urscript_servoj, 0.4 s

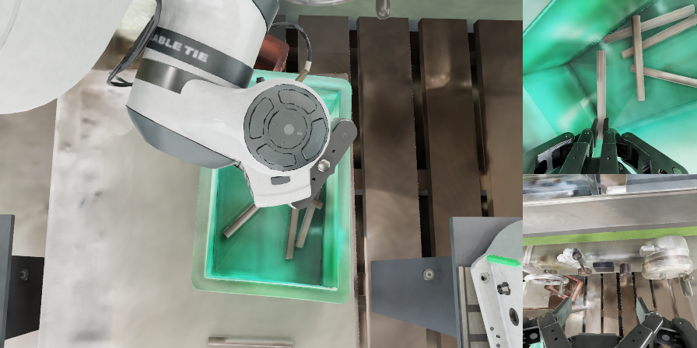R joints -2 -65 -10 -162 -5 126 -5, 346 -493 467, 49 2 -87, -4 -100 -4, 89. L joints -67 24 -1 -134 45 157 13, 208 -40 81, 28 2 -96, -80 56 -22, 11. Camera 1 -7 809, 18 -5 -98, 0 -100 5
servoj([-0.0421, -1.1358, -0.1785, -2.8271, -0.0835, 2.2025, -0.0882]) # right
rq_move(0) # right
servoj([-1.1657, 0.4168, -0.0255, -2.3393, 0.7825, 2.7347, 0.2350]) # left
rq_move(223) # left

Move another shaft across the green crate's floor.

servoj([-1.3526, 0.4429, 0.1534, -2.3510, 1.0006, 2.7865, -0.3541]) # left
rq_move(254) # left
